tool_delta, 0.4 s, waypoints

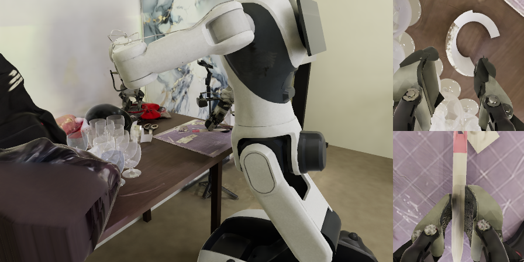R 57 497 1340, -51 86 -8, -17 0 99, 11. L -262 376 1266, 2 95 30, 100 0 -7, 32. Camera 541, 0 35 94, 100 0 0

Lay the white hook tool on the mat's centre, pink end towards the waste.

R510516510482500529489 L500500500500500500501
